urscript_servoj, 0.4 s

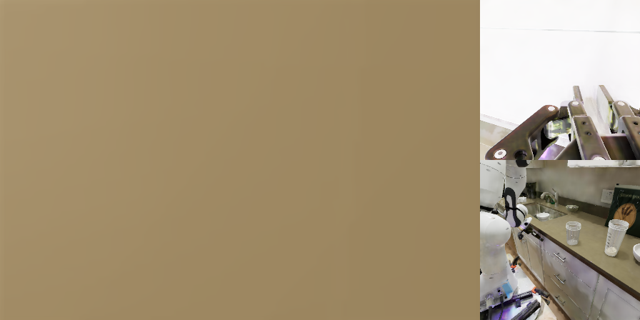R joints 20 26 28 -137 -83 124 129, 394 256 110, 54 -41 -73, 26 91 -32, 22. Camera -300 -953 882, 49 75 -44, 84 -55 0
servoj([0.3528, 0.4561, 0.4920, -2.3955, -1.4466, 2.1695, 2.2523])
rq_move(190)

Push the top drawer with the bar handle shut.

servoj([0.3759, 0.3976, 0.5434, -2.4342, -1.3765, 2.1180, 2.2440])
rq_move(153)
